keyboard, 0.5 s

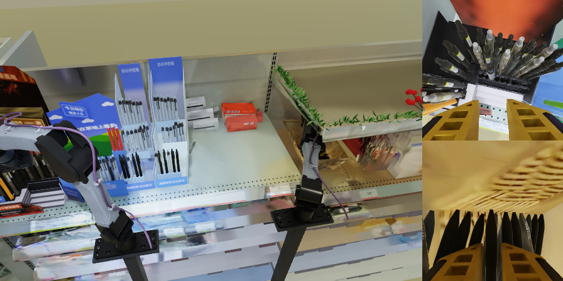R 562 975 1022, 51 80 -31, 7 -40 -92, 13. L -640 674 655, -23 83 51, 91 0 41, 22. Camera 1004, 0 66 76, 100 0 0

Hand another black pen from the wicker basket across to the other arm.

R> w1 L> x1
